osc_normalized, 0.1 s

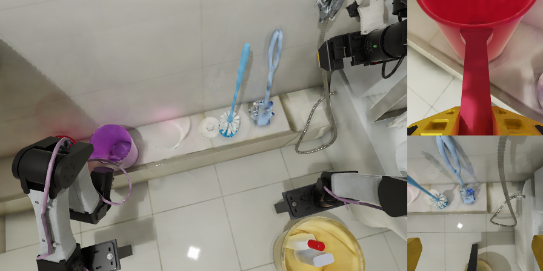R 273 -394 554, 46 1 -89, -2 -100 -2, 94. L 244 347 127, 56 44 -71, 55 -83 -8, 22. Camera 4 2 1078, 30 -8 -95, -26 -97 0

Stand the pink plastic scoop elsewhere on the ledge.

[0.000, 0.000, 0.000, 0.000, 0.000, 0.000, -1.00, 0.002, 0.002, -0.018, -0.003, -0.001, 0.008, 1.00]
